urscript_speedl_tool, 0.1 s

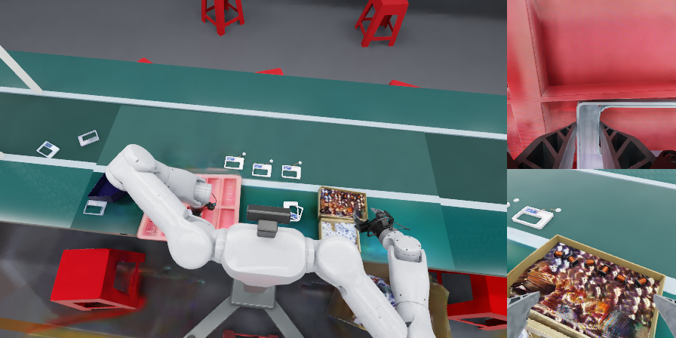R 479 1087 359, -21 59 78, 96 -1 27, 82. L -242 1230 404, -18 98 2, -10 0 -99, 16. Camera 1266, 2 89 46, 100 -2 0

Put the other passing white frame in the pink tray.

speedl(in_tool([0.000, 0.000, 0.000, 0.00, 0.00, 0.00]), a=5) # right
rq_move(2) # right
speedl(in_tool([0.004, 0.001, 0.016, -0.03, 0.24, 0.00]), a=5) # left
rq_move(255) # left
